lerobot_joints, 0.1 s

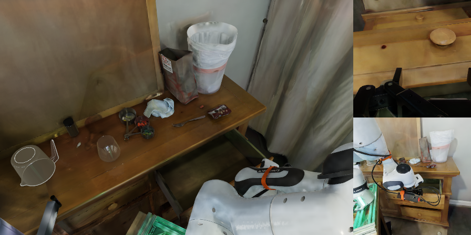R joints -84 41 43 -158 -33 183 -64, 367 -50 -107, 23 42 -88, -78 62 8, 87. Camera -198 -13 860, 62 30 -73, 42 -91 -1
{"j1.pos": -83.7, "j2.pos": 40.6, "j3.pos": 42.6, "j4.pos": -158.1, "j5.pos": -33.2, "j6.pos": 182.7, "j7.pos": -63.8, "grip.pos": 100}

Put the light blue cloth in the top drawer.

{"j1.pos": -87.3, "j2.pos": 23.7, "j3.pos": 60.7, "j4.pos": -160.1, "j5.pos": -22.0, "j6.pos": 170.3, "j7.pos": -46.2, "grip.pos": 100}
